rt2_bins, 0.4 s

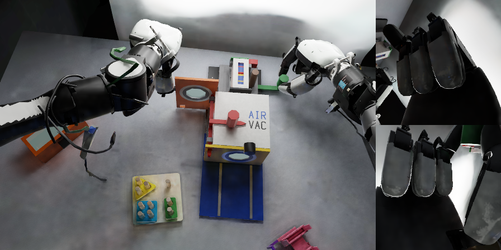R 628 -118 51, -14 86 -49, -99 -15 1, 21, tips 46 95 67, 50 47 71, 28 75 5, 41 72 -10, 52 72 -28. L 529 149 130, 7 -49 -87, 99 13 0, 34, tips 35 -101 74, 37 -40 76, 22 -73 10, 36 -72 -4, 50 -71 -18. Camera 163 20 731, 40 9 -91, 21 -98 0

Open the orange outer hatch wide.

0 129 127 129 126 127 127 133 128 134 130 128 122 130 128 128 128 128 128 128 128 128 128 120 147 155 129 128 129 147 128 128 128 128 128 128 128 128 128 128 128 128 128 128 128
